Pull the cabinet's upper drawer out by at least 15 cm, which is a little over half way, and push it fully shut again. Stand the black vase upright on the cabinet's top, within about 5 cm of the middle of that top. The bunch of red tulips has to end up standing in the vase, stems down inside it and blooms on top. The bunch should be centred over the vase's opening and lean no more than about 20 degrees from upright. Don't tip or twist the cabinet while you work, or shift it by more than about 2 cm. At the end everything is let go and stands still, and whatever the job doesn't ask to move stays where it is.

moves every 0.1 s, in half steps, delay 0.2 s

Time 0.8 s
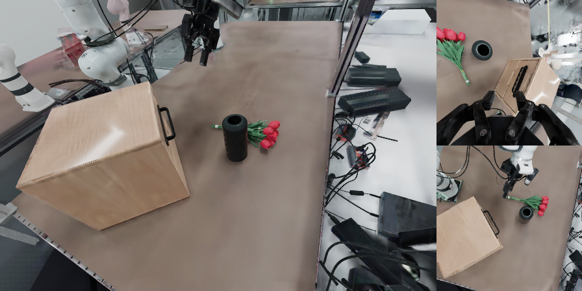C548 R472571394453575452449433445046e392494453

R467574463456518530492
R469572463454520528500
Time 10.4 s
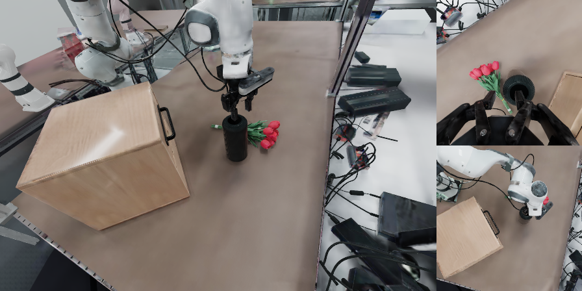C548 R511611383503600503420504440046e407505434

R502514500
R502514498
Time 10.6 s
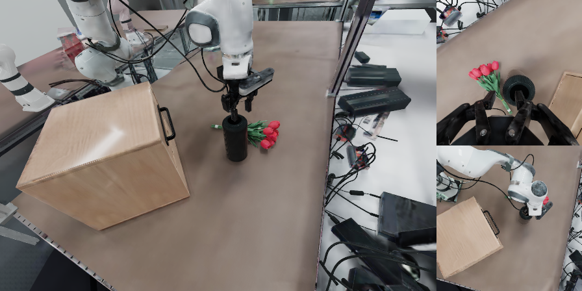C548 R511612383502600502420503440046e407505434

R500514498
R500512498
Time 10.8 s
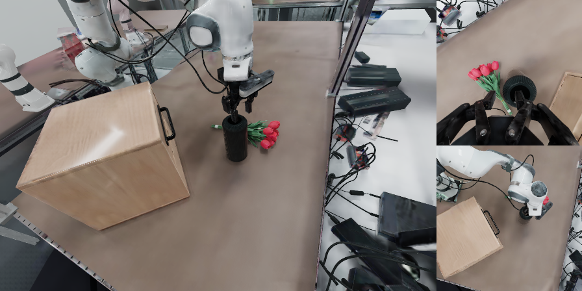C548 R511613383502600502420503440046e407505434

R500512498
R500514498
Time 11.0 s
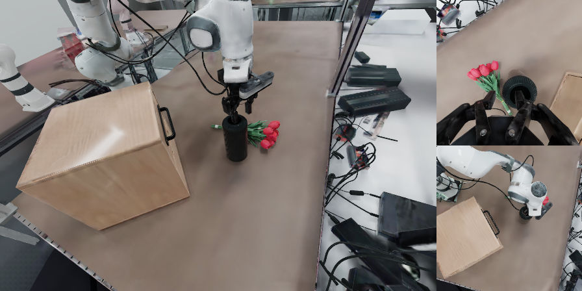C548 R511615383502600502420503440046e408506434

R500514498
R500514498
